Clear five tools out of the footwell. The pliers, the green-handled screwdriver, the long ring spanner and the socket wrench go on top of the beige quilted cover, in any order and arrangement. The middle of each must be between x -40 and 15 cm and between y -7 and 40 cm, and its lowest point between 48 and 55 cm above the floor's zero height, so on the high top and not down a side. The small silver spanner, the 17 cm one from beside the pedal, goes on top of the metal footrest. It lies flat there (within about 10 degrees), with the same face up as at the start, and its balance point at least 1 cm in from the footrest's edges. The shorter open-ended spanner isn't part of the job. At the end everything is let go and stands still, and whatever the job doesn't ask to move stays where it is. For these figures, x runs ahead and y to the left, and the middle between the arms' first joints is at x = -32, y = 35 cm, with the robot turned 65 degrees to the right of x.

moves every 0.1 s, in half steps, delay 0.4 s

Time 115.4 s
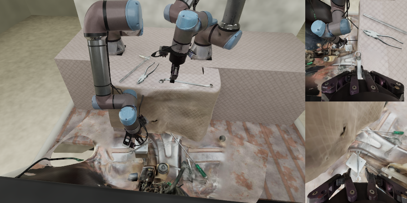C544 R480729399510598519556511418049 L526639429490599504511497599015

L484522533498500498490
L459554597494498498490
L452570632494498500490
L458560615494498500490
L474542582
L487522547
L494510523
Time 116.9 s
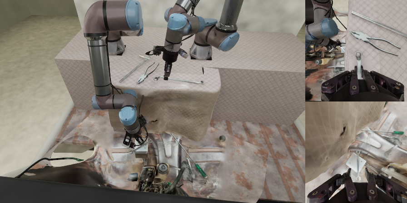C544 R480729399510598519556511418049 L520648446490599501510500599015

hold
hold
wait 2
L498498502500500500530
L500496502500500500530
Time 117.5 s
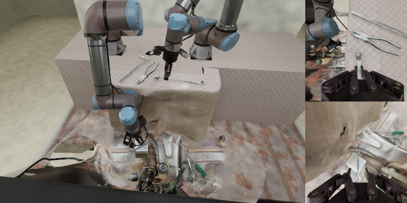C544 R480729399510598519556511418049 L520648445490600501510500599015

L502492494500502500530
L505488486500502500530
L506484477500502500525
L508484473500502502508
L508484475
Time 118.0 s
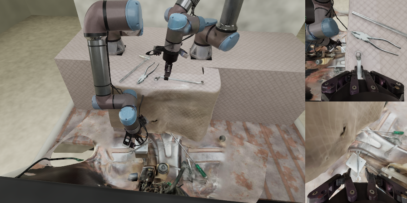C544 R480729399510598519556511418049 L520648445490600501510500599017

L515472457498508502500
L522458440498514504500
L518462447498514502500
L515470459498512502500
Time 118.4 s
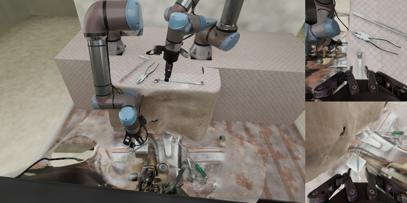C544 R480729399510598519556511418049 L521646443490599502511500599045

L508482477500506502500
L505490488
L502496494
hold
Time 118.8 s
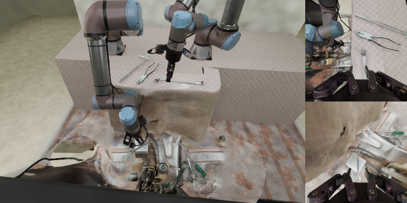C544 R480729399510598519556511418049 L523642438489599501515500599045

hold
hold
hold
hold
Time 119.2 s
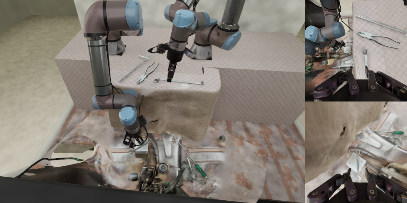C544 R480729399510598519556511418049 L524641435488599502517500598045

L500504496500502500500
L495510482500504500500
L491520459500510500500
L487534427500516500500
L486554395500522500500
L490578364500528500500
L498606336500532500500
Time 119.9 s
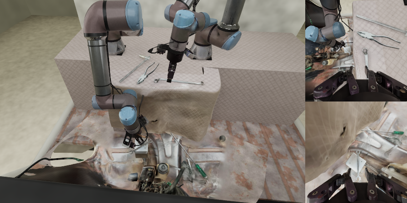C544 R480729399510598519556511418049 L524641435488599502518500598045

L510636315500538502500
L531670297498542504500
L530640341498532504500
L550666338498534504500
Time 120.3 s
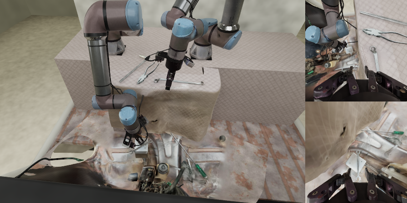C544 R480729399510598519556511418049 L522647423489599503526500597045

L572696336500536504500
L565660373500530504500
L588696367500534504500
L613726371498536506500
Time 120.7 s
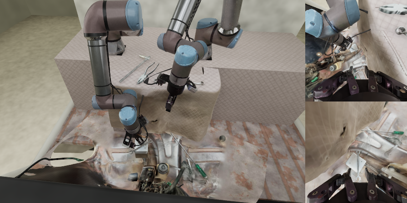C544 R480729399510598519556511418049 L524664401488599505541501591045

L595686401498530506500
L617716407498532506500
L636738420499534508500
L612694442498526506500
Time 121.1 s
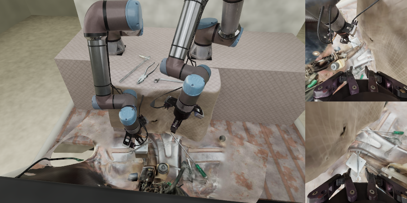C544 R480729399510598519556511418049 L532685384487599506553501585045

L629716454499530508500
L638726470497530508500
L611680482496524506500
L620688495496524506500
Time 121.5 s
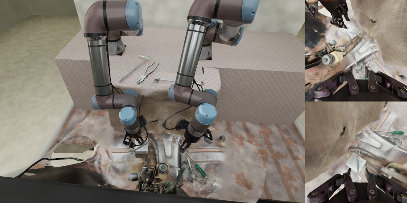C544 R480729399510598519556511418049 L543707373486599508563503578045

L617684507496524506500
L615678515496522506500
L602660520498520506500
L578624520498516506500
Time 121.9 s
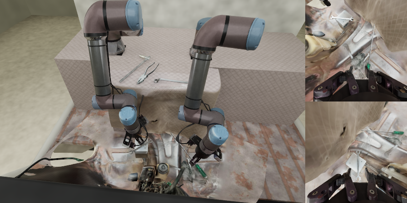C544 R480729399510598519556511418049 L561736367483598509572506569045

L551582516498510504500
L531548512498506502500
L517524507
L508512503
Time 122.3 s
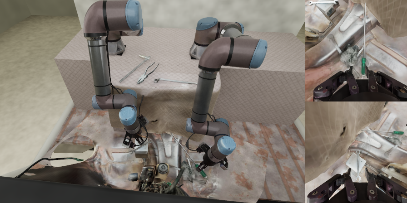C544 R480729399510598519556511418049 L574757368482598509578509562045

L504504502
hold
hold
hold
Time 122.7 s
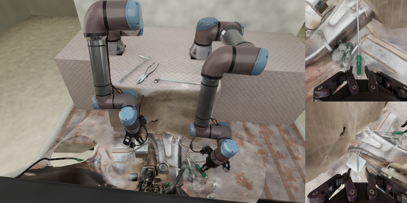C544 R480729399510598519556511418049 L579765369481598509580510559045

hold
L498508500
L498516500
L498522500
L498524498
L498526498
L498524498
L498522498
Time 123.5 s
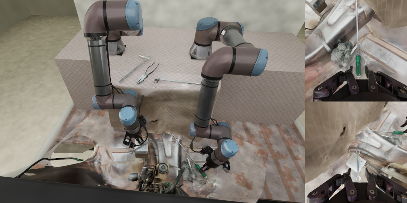C544 R480729399510598519556511418049 L579766370481598509580510559045

L496520498
L496518498
L496516498
L496514498
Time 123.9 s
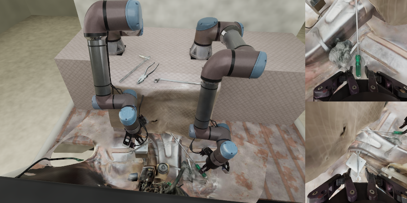C544 R480729399510598519556511418049 L579769370481598509580510559045

L496512498500498500500
L498512498
L498510498
L498510498
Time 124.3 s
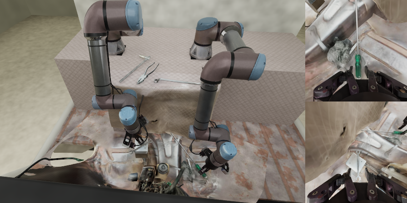C544 R480729399510598519556511418049 L579771370481598509580510559045

L498508498
L496508498
L496508498
L496508498
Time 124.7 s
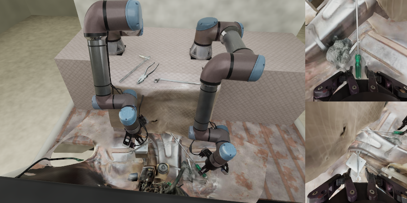C544 R480729399510598519556511418049 L579773370481598509580510559045

L496508498
L496508498
L498508498
L498508498
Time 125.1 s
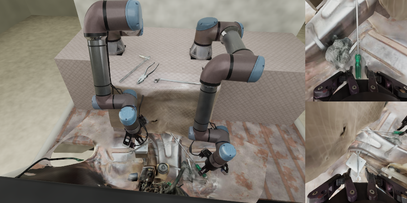C544 R480729399510598519556511418049 L579774369481598509580510560045

L498508498
L498506500
L498504500
hold
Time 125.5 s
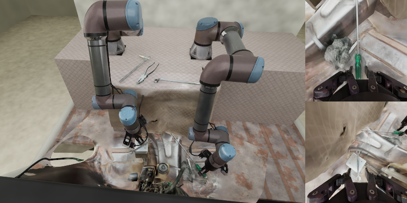C544 R480729399510598519556511418049 L579775369481598509580510560045

hold
hold
hold
hold
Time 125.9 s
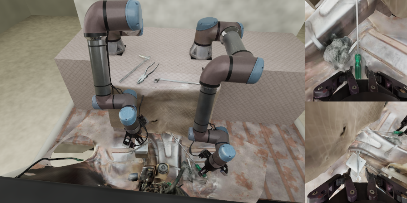C544 R480729399510598519556511418049 L579776369481598509580510560045

hold
L498498500500500500460
L498498500500500500460
L498500500500500500460
hold
L500500500500500500466
L502500500502500500481
L502500500502500500481
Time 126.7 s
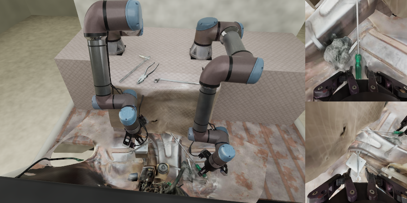C544 R480729399510598519556511418049 L579776369481598509580510560040

L502500500502500500481
hold
hold
hold
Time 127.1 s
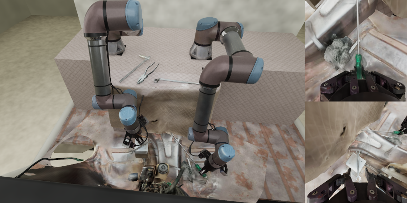C544 R480729399510598519556511418049 L579776369481598509580510560019

hold
hold
hold
hold
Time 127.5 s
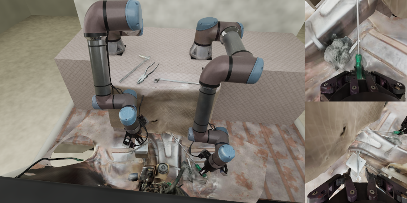C544 R480729399510598519556511418049 L579776369481598510580510560019

hold
L506496494500496500490
L509492489500492500490
L511490487500492500490
L515480481498488500490
L518472475498486500490
L516456473498486500490
L518444473498484500490
L512452479498488500490
L509464485498492500490
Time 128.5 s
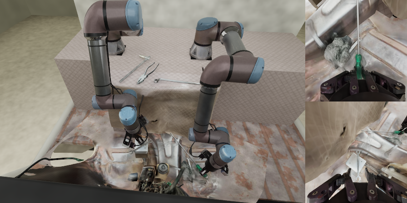C544 R480729399510598519556511418049 L580775369481598509578509562019

L505476490
L504486494
L504490494
L502494494
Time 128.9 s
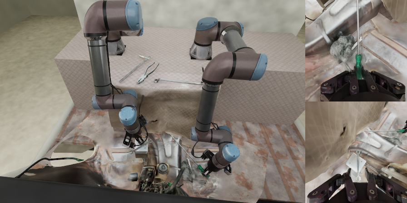C544 R480729399510598519556511418049 L581771366480598508574510566019

L502496494
L502498496
hold
hold
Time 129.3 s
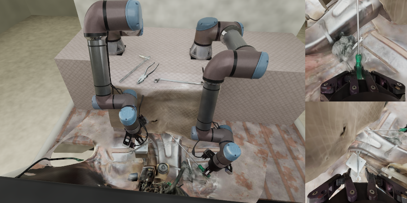C544 R480729399510598519556511418049 L582768366480598507573510567019

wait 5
L498474504
L499448508
L499406512502496502490
L499372514504494502490
L499346516504490504490
L499330518506488504490
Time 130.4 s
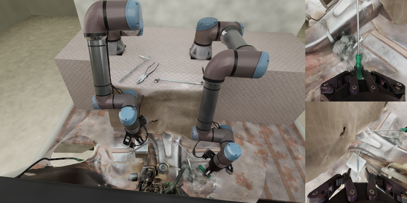C544 R480729399510598519556511418049 L582767365480598507573510568019

L502320522506484504490
L501362518506488504490
L501360520506486504490
L502356522506484504490
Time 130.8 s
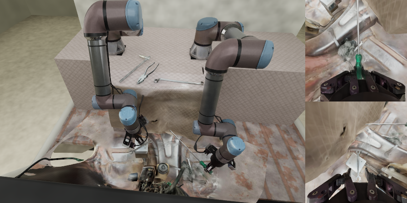C544 R480729399510598519556511418049 L582753366479598507572510569019

L500340524508482503490
L500328530508480505490
L501320534508480505490
L502362528506484504490
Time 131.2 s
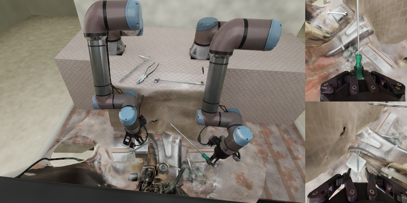C544 R480729399510598519556511418049 L582735368477597508567510573019

L502362532506484504490
L503360538504484502490
L504346548504484502490
L504336556504484500490
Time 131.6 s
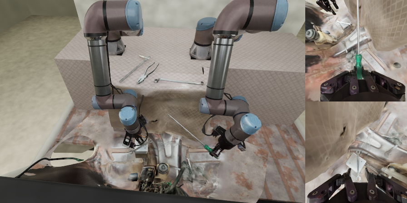C544 R480729399510598519556511418049 L582715371475596510561508578019

L505332568502484500490
L506332578500486498490
L505374564500490498490
L506380574498492496490
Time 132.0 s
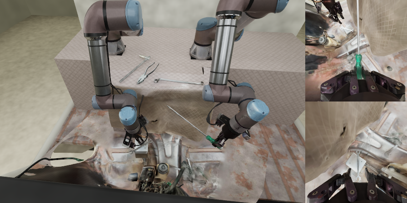C544 R480729399510598519556511418049 L582697375473596510556507582019

L506380582496494494490
L507376598493496492490
L508370612493496490490
L511372626491498489490
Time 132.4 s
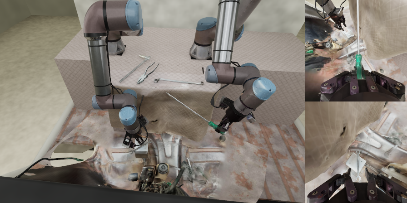C544 R480729399510598519556511418049 L583678383473596508551507586019

L512374633489500487490
L510408606491500491490
L510412610489502489490
L509414616487502487490
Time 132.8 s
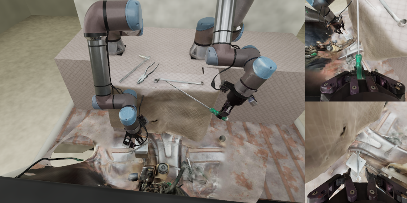C544 R480729399510598519556511418049 L584663394475597506550508586019

L510408630485504485490
L511404642483506483490
L508428612487506485490
L506452580491504491490
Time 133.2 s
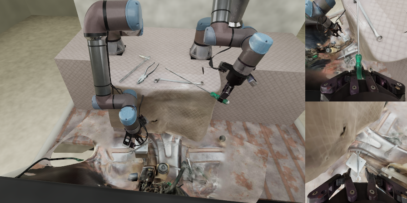C544 R480729399510598519556511418049 L585650408480598501550509586019

L503476546496502494490
L502490524
L501496512
L500500506
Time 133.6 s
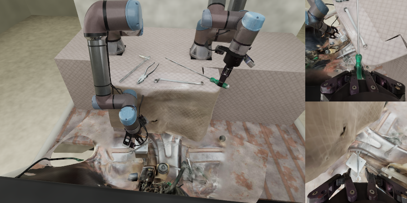C544 R480729399510598519556511418049 L586639423486599495552511584019

hold
hold
hold
hold
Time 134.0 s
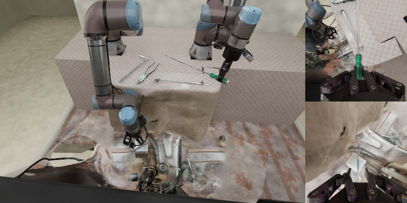C544 R480729399510598519556511418049 L586636427488599494553512584019

hold
L493508515498500496490
L478528552493502490490
L465554597489504483490
L464578631480506479490
L474590640476506478490
L487582619477504484490
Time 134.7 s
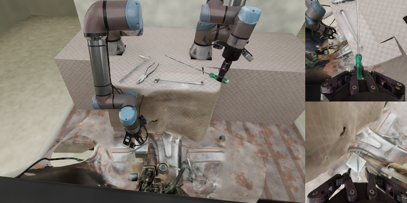C544 R480729399510598519556511418049 L586636427488599494553512584019

L496560581483504489490
L501538546490502495490
L502520524494502496490
L501510510
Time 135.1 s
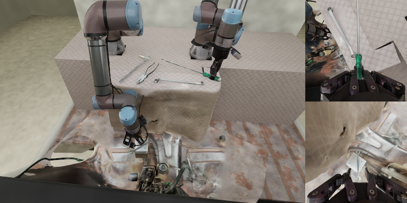C544 R480729399510598519556511418049 L582645441496599488556512582019

L500504504
hold
hold
hold
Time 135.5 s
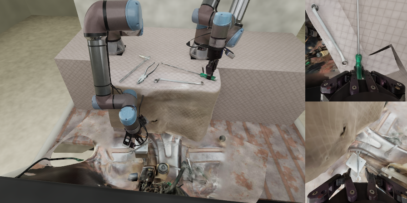C544 R480729399510598519556511418049 L582651449499598482557515581019

hold
hold
hold
L500496500500500500531
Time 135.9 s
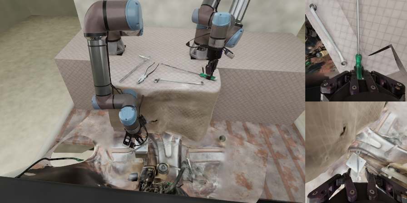C544 R480729399510598519556511418049 L582651449500598482558515580019

L500494500500500500531
L500476504500500500531
L501456508500500500531
L501426514500500500526
L499402518500500500510
L500382522
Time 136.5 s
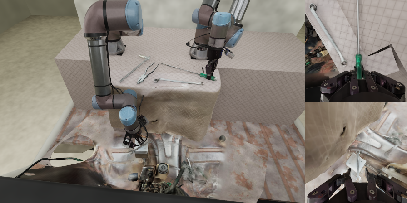C544 R480729399510598519556511418049 L582651449500598482558515580021

L502372526
L502400522
L503430516
L503460510
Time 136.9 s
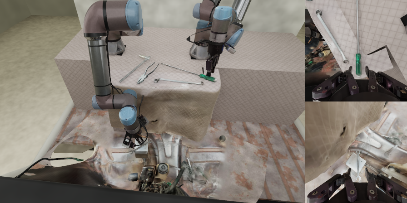C544 R480729399510598519556511418049 L582645450500598482558515580049

L500480506
L500490502
L500496500
hold
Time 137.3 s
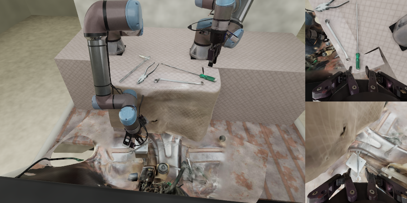C544 R480729399510598519556511418049 L582631453500598482558515580049

hold
hold
hold
hold
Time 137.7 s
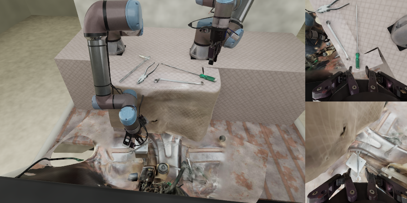C544 R480729399510598519556511418049 L582629454500598482558515580049

hold
hold
hold
hold
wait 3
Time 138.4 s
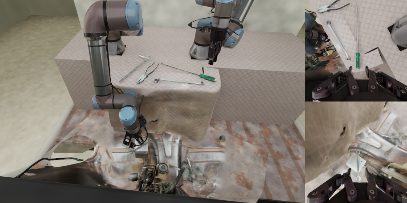C544 R480729399510598519556511418049 L582629453500598481558515580049

hold
hold
hold
hold
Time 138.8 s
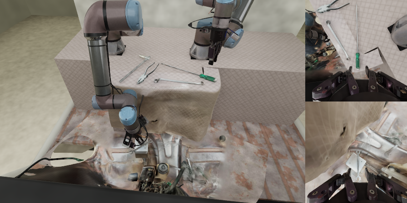C544 R480729399510598519556511418049 L582629453500598481558515580049

done
